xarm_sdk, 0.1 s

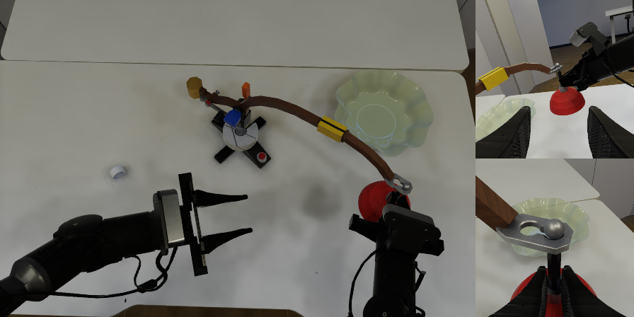R 325 -271 188, 91 -20 -36, -22 -98 -1, 8. L 255 -8 282, 29 -96 -8, -94 -26 -24, 39. Camera 106 -16 863, 38 3 -93, 9 -100 0
right.set_servo_cartesian([325.3, -271.0, 187.9, -178.9, -68.7, -13.8])
right.set_gripper_position(68)
left.set_servo_cartesian([254.7, -7.6, 281.6, -108.1, -75.6, -145.8])
left.set_gripper_position(337)

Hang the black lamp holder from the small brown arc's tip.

right.set_servo_cartesian([325.3, -273.7, 183.9, -179.8, -68.6, -13.9])
right.set_gripper_position(0)
left.set_servo_cartesian([254.5, -7.7, 281.6, -108.1, -75.6, -145.9])
left.set_gripper_position(341)
